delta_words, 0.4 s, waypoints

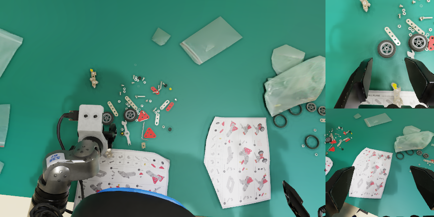R 263 514 17, -24 57 79, 97 6 25, 82. L -150 675 155, 2 78 62, 100 0 -4, 47. Camera 723, 0 96 28, 100 0 0

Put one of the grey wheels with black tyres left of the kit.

L right 3 up 4 away 3 tipaway 1 close 1
